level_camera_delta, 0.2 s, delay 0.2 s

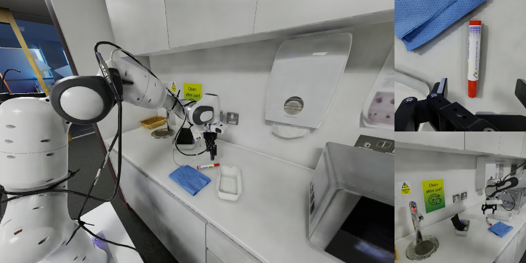R 61 449 638, 0 100 0, -19 0 98, 84. Camera 529, -1 42 91, 100 3 0

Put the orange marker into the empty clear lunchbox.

R493539495500498500474
